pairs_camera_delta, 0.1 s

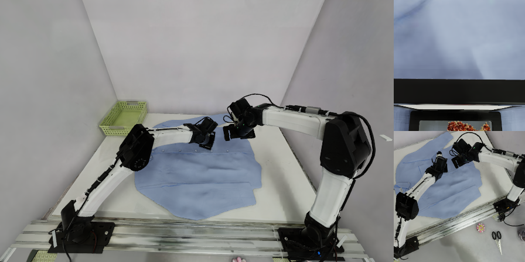R 188 27 775, -8 35 93, -99 9 -12, 93. L 58 51 892, 25 12 96, 93 25 -27, 43. Camera 652, 2 -75 -66

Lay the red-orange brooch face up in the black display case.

R: position x=+0 y=+0 z=+0 rotation rx=+0.1 ry=+0.0 rz=+0.0 grip=+1 | L: position x=-3 y=+9 z=+5 rotation rx=-0.5 ry=-1.0 rz=+0.4 grip=-6
